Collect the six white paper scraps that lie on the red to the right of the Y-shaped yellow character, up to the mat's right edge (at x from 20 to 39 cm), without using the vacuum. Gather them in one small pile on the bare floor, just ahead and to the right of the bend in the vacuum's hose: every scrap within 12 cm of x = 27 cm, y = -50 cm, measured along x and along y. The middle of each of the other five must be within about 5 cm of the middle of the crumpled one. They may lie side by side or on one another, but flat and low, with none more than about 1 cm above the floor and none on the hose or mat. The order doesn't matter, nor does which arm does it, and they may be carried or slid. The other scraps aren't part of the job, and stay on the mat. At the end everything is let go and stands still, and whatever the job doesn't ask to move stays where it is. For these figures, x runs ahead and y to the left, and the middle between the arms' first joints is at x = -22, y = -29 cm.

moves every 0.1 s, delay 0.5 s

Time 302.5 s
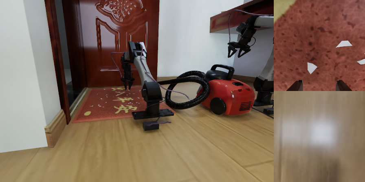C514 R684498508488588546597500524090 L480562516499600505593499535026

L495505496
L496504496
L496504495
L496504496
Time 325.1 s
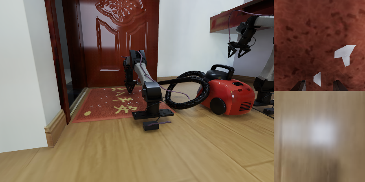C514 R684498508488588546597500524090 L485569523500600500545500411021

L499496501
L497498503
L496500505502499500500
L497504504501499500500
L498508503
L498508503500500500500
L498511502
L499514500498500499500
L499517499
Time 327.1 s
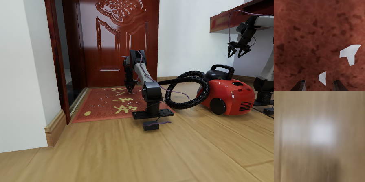C514 R684498508488588546597500524090 L484570524500600502545501411021

L500505498499500500485
L500505498499500500485
L500505498499500500493
L500505498
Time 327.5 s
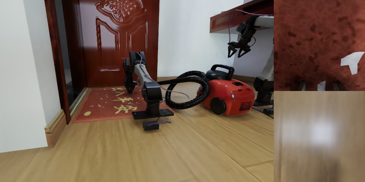C514 R684498508488588546597500524090 L484572524500600500545500411021

L499505498
L499505498
L500497498
L500490498
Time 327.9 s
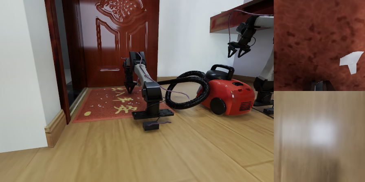C514 R684498508488588546597500524090 L484572524500600500545500411005

L502474491
L504459484
L504460484
L502461488
L500463499504500501500
L499467501505500501500
L499468502506500501500
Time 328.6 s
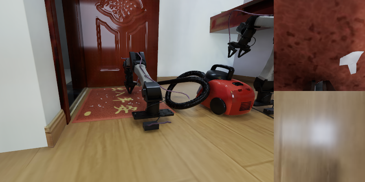C514 R684498508488588546597500524090 L485572523501600498545498411005

L499468504506500501500
L498470504506500501500
L499478504505500501500
L499487503503500501500
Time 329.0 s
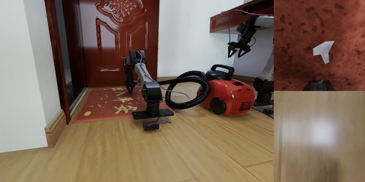C514 R684498508488588546597500524090 L486570519502600494545494411005

L500495502
hold
L500502501
L500502502
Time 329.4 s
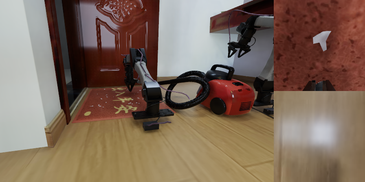C514 R684498508488588546597500524090 L485564519501600497545497411005

L500502501
L500503501
L501505499
L501505499
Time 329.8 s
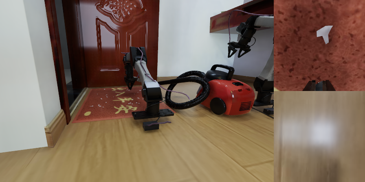C514 R684498508488588546597500524090 L485561519501600499546499411005

L501505499
L501505499
L501505499
L501505499
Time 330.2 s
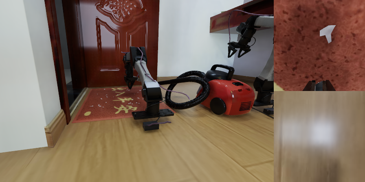C514 R684498508488588546597500524090 L485561520500600500546499411005

L501504499
L501504499
L501504499
L501504499
L506496498500498498500
L511488496501497496500
L525476499503495492500
L537462503507492489500
L546453510510492487500
L551450514512493486500
L550453516513493486500
L536462513510493488500
L536466515511494488500
L538467518511494488500
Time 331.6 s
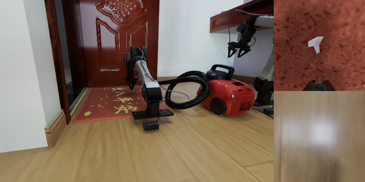C514 R684498508488588546597500524090 L492559519507600500550496413005

L543465522513494488500
L536465520512495490500
L539465522514496489500
L540465524514496489500
